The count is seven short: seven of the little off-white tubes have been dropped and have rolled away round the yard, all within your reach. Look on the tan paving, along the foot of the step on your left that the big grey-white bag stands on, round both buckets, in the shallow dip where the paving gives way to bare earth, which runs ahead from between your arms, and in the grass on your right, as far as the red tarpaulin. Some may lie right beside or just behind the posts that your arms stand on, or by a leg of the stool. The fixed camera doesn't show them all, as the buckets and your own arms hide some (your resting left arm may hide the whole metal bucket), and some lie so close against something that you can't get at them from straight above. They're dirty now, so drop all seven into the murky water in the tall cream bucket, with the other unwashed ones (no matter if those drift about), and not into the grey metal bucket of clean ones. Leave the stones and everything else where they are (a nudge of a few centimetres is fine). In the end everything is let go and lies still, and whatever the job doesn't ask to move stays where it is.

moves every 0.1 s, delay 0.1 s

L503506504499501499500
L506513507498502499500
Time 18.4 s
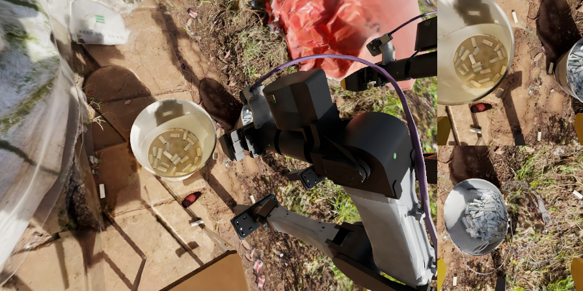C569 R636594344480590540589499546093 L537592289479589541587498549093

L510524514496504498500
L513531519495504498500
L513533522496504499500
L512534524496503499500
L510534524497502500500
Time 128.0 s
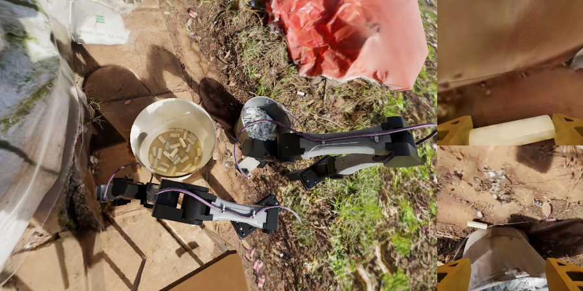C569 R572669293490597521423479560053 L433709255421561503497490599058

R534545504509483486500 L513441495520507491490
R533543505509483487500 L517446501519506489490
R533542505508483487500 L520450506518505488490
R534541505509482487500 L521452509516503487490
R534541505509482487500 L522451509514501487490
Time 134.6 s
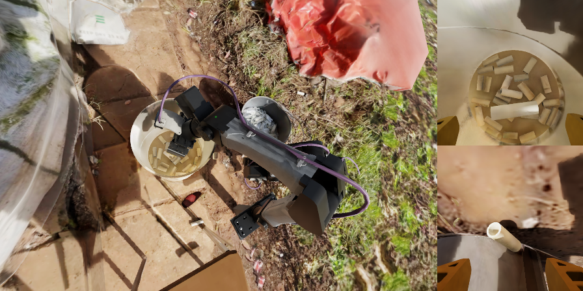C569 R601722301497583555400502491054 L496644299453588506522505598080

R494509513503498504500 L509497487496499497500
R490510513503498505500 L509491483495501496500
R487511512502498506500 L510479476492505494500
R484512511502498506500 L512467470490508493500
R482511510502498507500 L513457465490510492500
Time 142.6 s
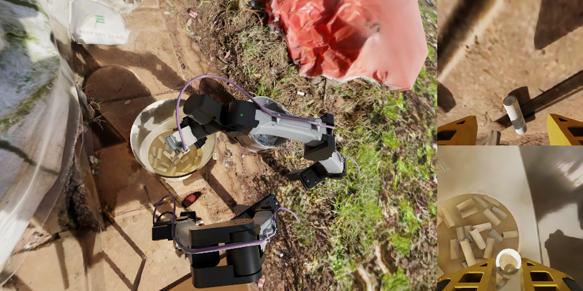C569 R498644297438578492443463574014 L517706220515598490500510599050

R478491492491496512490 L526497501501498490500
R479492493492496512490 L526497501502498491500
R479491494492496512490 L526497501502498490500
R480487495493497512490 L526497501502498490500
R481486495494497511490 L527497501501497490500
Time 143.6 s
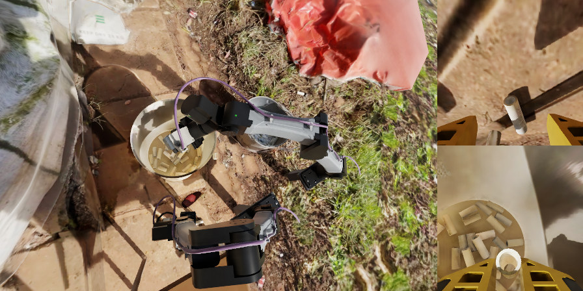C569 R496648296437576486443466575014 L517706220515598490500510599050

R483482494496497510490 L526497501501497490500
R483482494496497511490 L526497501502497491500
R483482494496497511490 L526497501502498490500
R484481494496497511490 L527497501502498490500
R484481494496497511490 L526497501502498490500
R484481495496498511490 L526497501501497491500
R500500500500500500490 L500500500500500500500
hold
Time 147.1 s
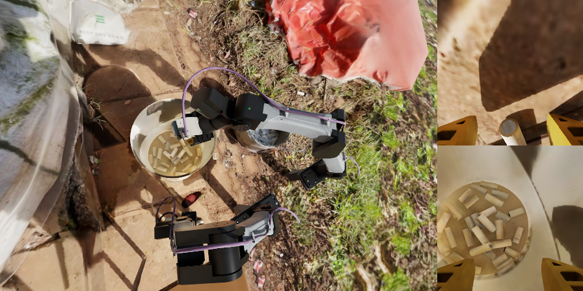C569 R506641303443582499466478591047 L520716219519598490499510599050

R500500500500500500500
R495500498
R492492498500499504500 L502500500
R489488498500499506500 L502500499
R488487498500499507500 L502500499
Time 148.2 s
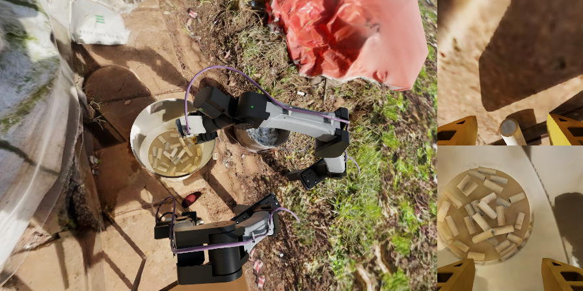C569 R510644304449586502469480593047 L520716219519598490499510599050

R511435511499518512500 L524499501502499489500
R516425515499521513500 L528500502502499488500
R523429517498523512500 L530501502502499487495
R525436521497525511500 L532502503502499487495
R528448524495526510500 L534503502502499486500
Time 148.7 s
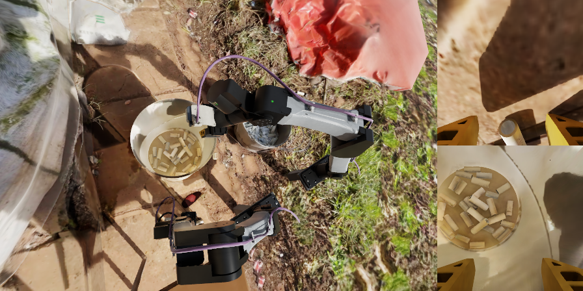C569 R518632308449585512489480597047 L519716220520598491499509600047

R529456526494527509500 L536504502501499486500
R531462527494528508500 L537505502501499486500
R530464527494528508500 L539505502501499485500
R531468526494527508500 L539506502501499485494
R532471526493527507500 L540506502501499485494
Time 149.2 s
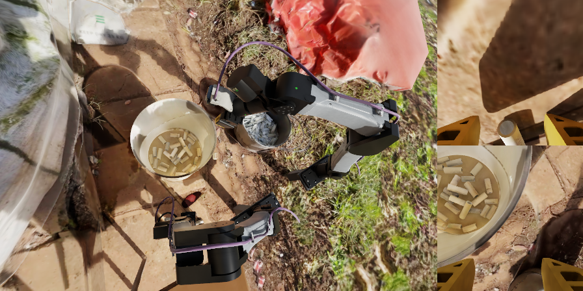C569 R532627318458588522520486597047 L519716220521598492499509600045

R532474526493527507500 L540506501501499485487
R531476525494526507500 L540506500500500485489
R532480524494526506500 L540505499499500486484
R531481523495525506500 L539505497498500486489
R530482524495525506500 L539505497498500486484
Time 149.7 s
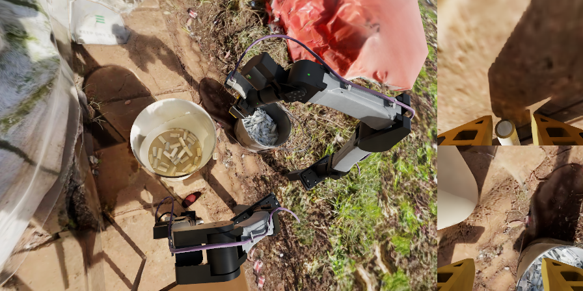C569 R548629328470592525549492587047 L520716221522598495499506600024

R531484524496525505500 L538505496497500486489
R531485525496525505500 L537501495497500486484
R531486524497525505500 L535499495497500486487
R531487524497525505500 L527489496497500486488
R531488523498525505500 L520480497497500487488
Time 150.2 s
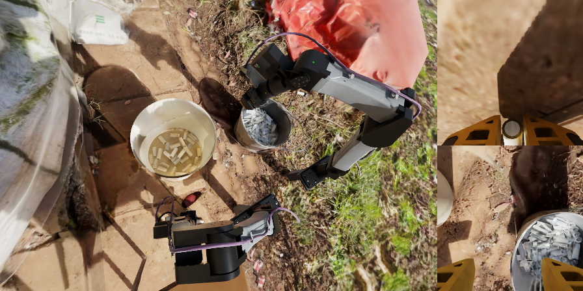C569 R562633338484596524573495569047 L520716221522597494499506600013

R530488523498525505500 L514467501499500487488
R531489523498524504500 L509456504500499489490
R530490524499524504500 L506446508502499490490
R531492523499524504500 L504440511502499491490
R531495522499524503500 L507440514503499491490
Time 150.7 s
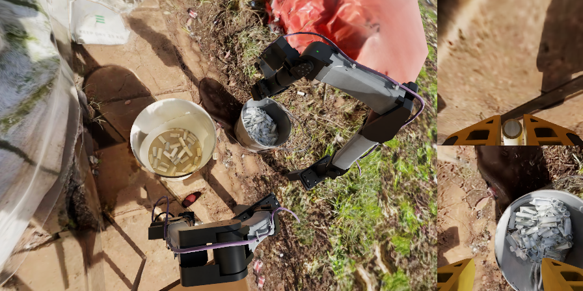C569 R577637348494598521590496544047 L518708221526596492501508600013

R531496522499524503500 L513442517505498489490
R530497523500524503500 L516442519506498489490
R531500523499524502500 L516442519506497489490
R531503523499524502500 L516441521507497490490
R531506523499524501500 L515441522507498491490
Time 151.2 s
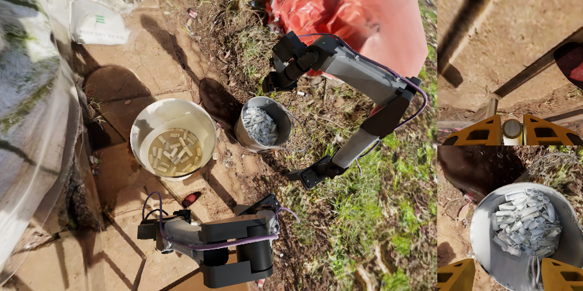C569 R591640356502599516598495517047 L513691224526596493503507600013

R531510522499524501500 L516441522507498492490
R531514521498523500500 L517441522507498492490
R531516521498523500500 L518441522508497492490
R531516522499523500500 L518441522508497493490
R531515522499523500500 L519441523508497493490
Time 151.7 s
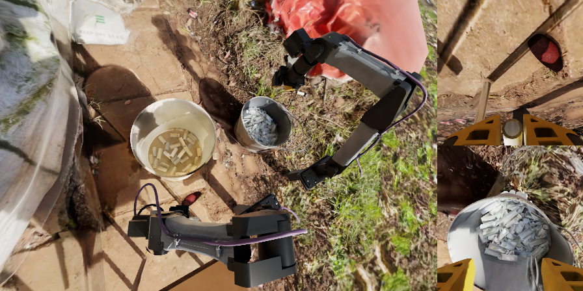C569 R606644364508599511599493488047 L509675230524597497505502600013

R531515523500523501500 L519440523508498494490
R531515524501524501500 L519440524508498495490
R531514525502524501500 L520441523508498495490
R530514526503523501500 L521441523508497496490
R529514528504523502500 L521442523508497496490
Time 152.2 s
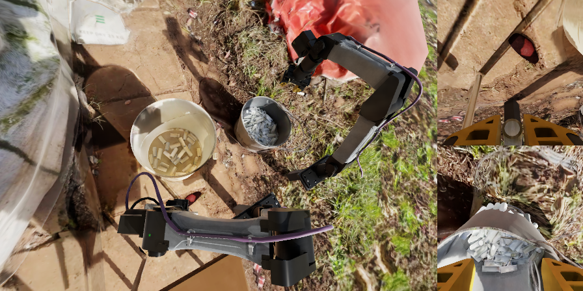C569 R621651371513599503591490461047 L506658237519598503507496600013

R529514530505523502500 L521442523508497497490
R528513532506523502500 L521442524508498498490
R528512534508523502500 L522443524508498498490
R527510536509523503500 L522444524508498499490
R528509537510523503500 L522445525508497499490
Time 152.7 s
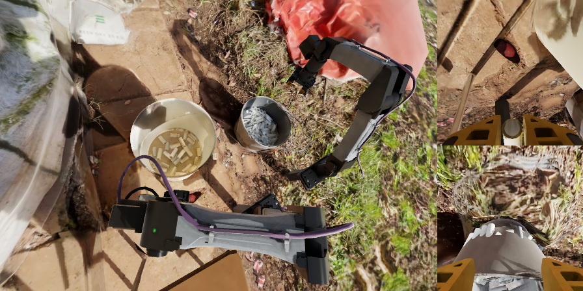C569 R636659376514599496577487437047 L503641244512599509509490599013

R529509537511524503500 L522446526508497500490
R529511536511523502500 L521448529508497500490
R529512536511523502500 L520451531509497501490
R529512537511523502500 L518458535508497500490
R530512537512523502500 L517463537508497500490
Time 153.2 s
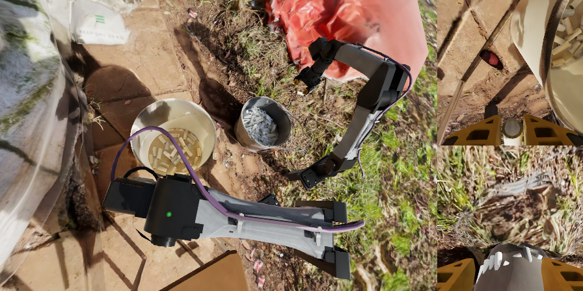C569 R650666384513599496556489418047 L501626255502599515511485598013

R531512537512523502500 L516474540506498499490
R531513537512523502500 L514484541505498498490
R531514537513523502500 L512498540503498496490
R531514536513523502500 L507507539501498496490
R531515536514523502500 L502517536499499496490
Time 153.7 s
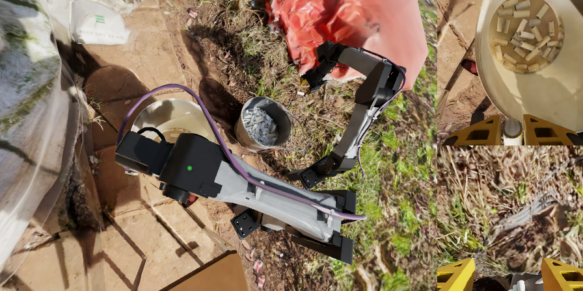C569 R665674391513599497532494405047 L501621271498598518516482597013

R531515538514523502500 L499521534497500498490
R531516538515522503500 L497522531496500500490
R531516537515522503500 L496523528495501501490
R529517536515521503500 L497522524495501501490
R527518536515520503500 L497521520495500502490
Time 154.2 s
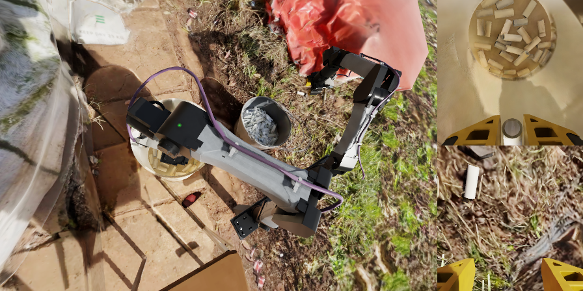C569 R679683397513599502506501400047 L500631286501599514521486597013

R519517534514516503500 L498515514495500502490
R513515531513512503500 L500511510496499501490
R507511528512509503500 L501510506496499500490
R505508527512506503500 L502510505497499500490
R504510526511505503500 L502510507497499500490
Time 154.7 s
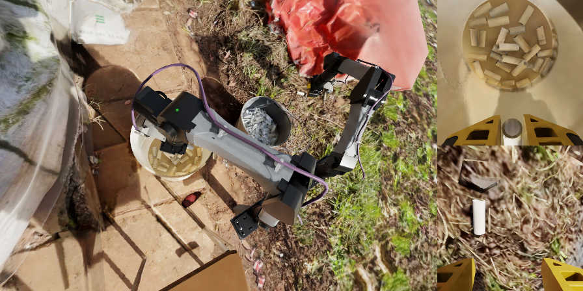C569 R686691401513599505490506401047 L498639292498600509525492597013

R503511525510503503500 L503511507497500500490
R502512524509503502500 L504513506496500499490
R501510523509502502500 L504512504496499499490
R501506523509502502500 L505509503497499499490
R501504523509502502500 L505507502497499499490
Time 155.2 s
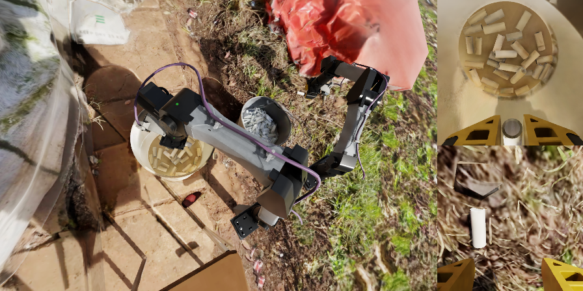C569 R687698402513599506488508401047 L497643296495600507527495596013

R501502523509502502500 L506507500497499498490
R501503522509502502500 L506507499497499498490
R501504521508502502500 L506506498497498498490
R501502521508502502500 L507503497497498498490
R501499521508502502500 L508503496498498497490
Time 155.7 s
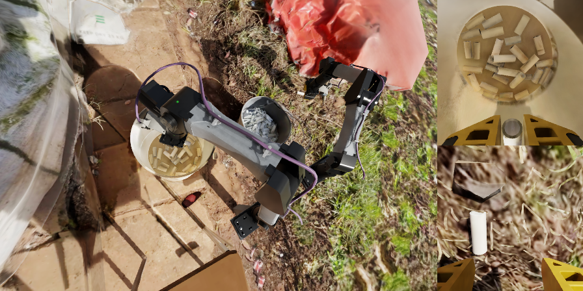C569 R688701403513599507488508401047 L497645298493600506529496596013

R501497520508502502500 L508503496498498497490
R501495520508502502500 L508503495498498497490
R501496519508502502500 L508503495498498496490
R500497518508502502500 L509503494497498496490
R500497517508502502500 L509503494497498496490
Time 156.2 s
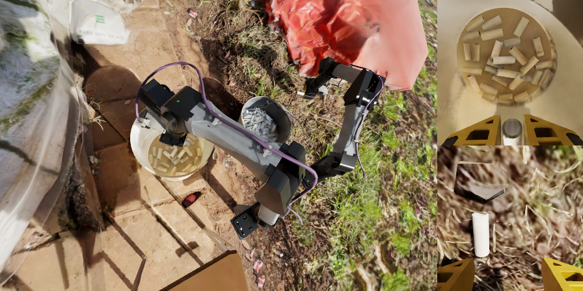C569 R688701404513599507488509401047 L496645298493600506529496596013

R500497517507502502500 L509502494498498496490
R499497516507502502500 L509502494498498496490
R499497516507502502500 L509502494498498496490
R500497516507502503500 L509502494498498496490
R499497516507502503500 L509502494498498496490
R499497516507502502500 L509502495498498496490
R499497516507502502500 L508502495498499497490
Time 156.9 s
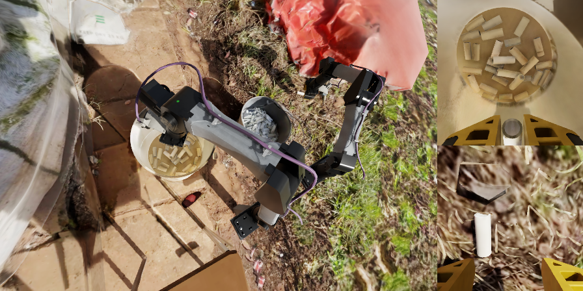C569 R688701404513599508487510401047 L496645298493600506528496596013

R499497516507501502500 L508502495498499497490
R499497516507501502500 L508502496498500497490
R499497516507501502500 L507501496498500497490
R499497516507501502500 L506500496498500497490
R499497515507501502500 L507500496498500497490
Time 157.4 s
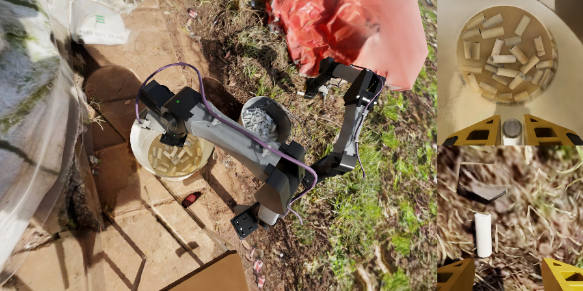C569 R688701404513599508487510401047 L497645298493600506527496596013

R499497514506501502500 L507500496498500497490
R500498511504501502500 L507500496498500497490
R500498509503501501500 L507500496498500497490
R500498508503501501500 L507500496498500497490
R500498506 L506500497
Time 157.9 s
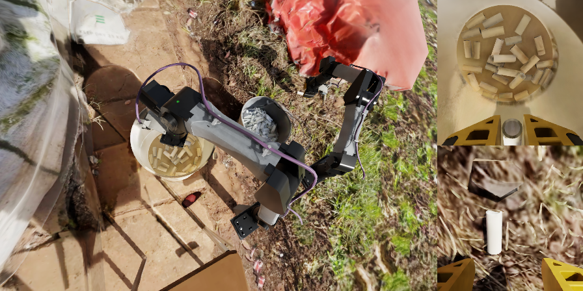C569 R688700407512599512487513402047 L497645298494600505527496596013

R500499505 L504500498
R500499505 L503500499
R500499505
R500499505
R500499505
R500499505
R500499505
R500499505
R500499505
R500499505
R500499505
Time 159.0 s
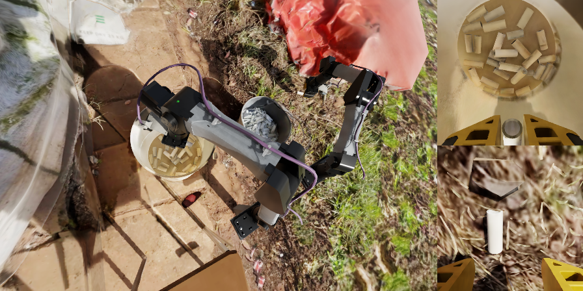C569 R688700407512599512487514402047 L498645297496600504527497596013

R501502506501502500500 L499500501501500500540
R503505506500503499500 L499500501500500500540
R504510506499504498500 L500494495501500501531
R504515502497504498500 L500489489501499502500
R504518499496503498500 L501479479501499504500
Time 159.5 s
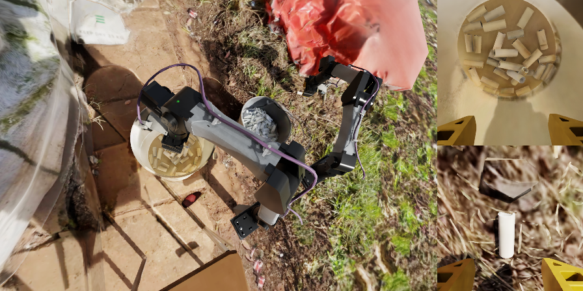C569 R688702410512598515485516403047 L499645297496600504527497596053

R504520496495502498500 L502468470502499505500
R505518495495502498500 L500458466503498507500
R505516495496502497500 L498453463504499509500
R506515495497501497500 L501456461503500510500
R506513496497501497500 L503462462502501508500
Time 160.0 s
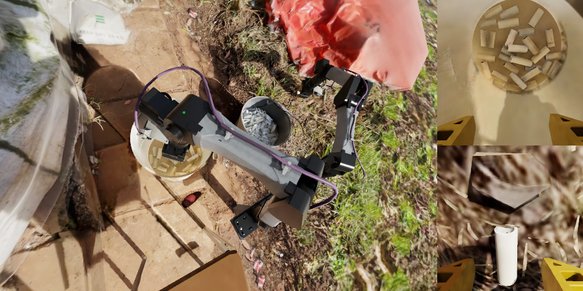C569 R689710411512599513483515403047 L499637288492600506523496597054

R506513497497501497500 L503463461501501509500
R506512497497501497500 L502464461501500509500
R505518489495501498500 L504464459501500510500
R504522484494501498500 L504463457501500511500
R503525482493501498500 L504465459500500511500
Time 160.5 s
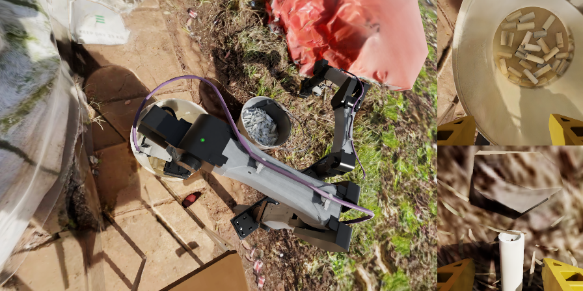C569 R689712413512598513483515403047 L500625275485598508519495598054

R503528480493501498500 L504466459500500512500
R503531478492501498500 L504467459500500512500
R502534477492501498500 L504468460499500512500
R503524482493501498500 L504468462499500512500
R504514488496501497500 L505470464499500513500
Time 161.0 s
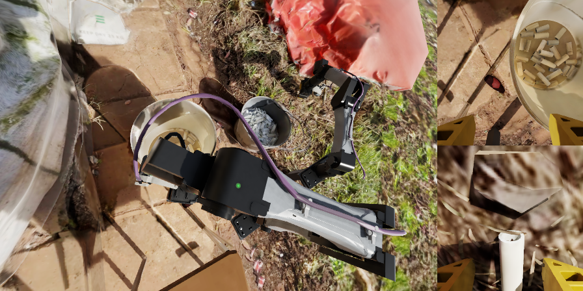C569 R689712413512598513483515403047 L501614260474596509515495599054

R505510490496501497485 L504474469499500512500
R505506493497501497485 L504477474498501511500
R505506492497501497479 L502481480498501510500
R505506494498501497486 L501484483498501509500
R505506494498501497482 L501484483498501509500
